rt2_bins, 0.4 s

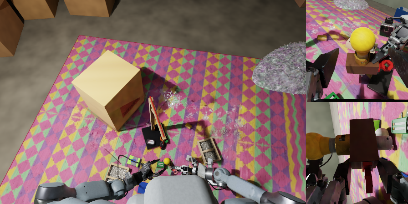R 267 -61 181, 24 91 -34, -9 -33 -94, 36. L 280 9 247, 46 -86 -22, -82 -51 25, 69. Camera 42 43 1476, 48 0 -88, -3 -100 -2

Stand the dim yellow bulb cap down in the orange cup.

0 128 128 128 128 128 128 255 128 128 134 124 126 123 81
